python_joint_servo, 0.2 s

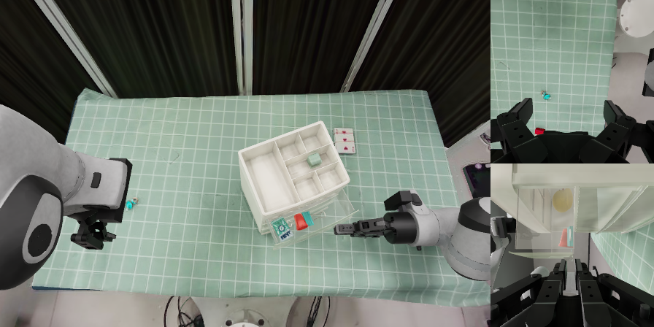R joints 76 -68 -120 -138 10 111 -84, 349 -223 139, -8 100 1, 0 1 -100, 10. L joints 0 -41 1 -154 -1 113 46, 330 254 311, 1 -2 -100, -100 -1 -1, 85. Camera 202 -8 875, 39 3 -92, 5 -100 -2
right.servo_j([1.322, -1.188, -2.087, -2.415, 0.175, 1.931, -1.463])
right.gripper.move(0.010)
left.servo_j([0.003, -0.722, 0.020, -2.689, -0.013, 1.979, 0.804])
left.gripper.move(0.085)

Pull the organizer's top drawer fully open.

right.servo_j([1.277, -1.151, -2.098, -2.444, 0.158, 1.901, -1.482])
right.gripper.move(0.000)
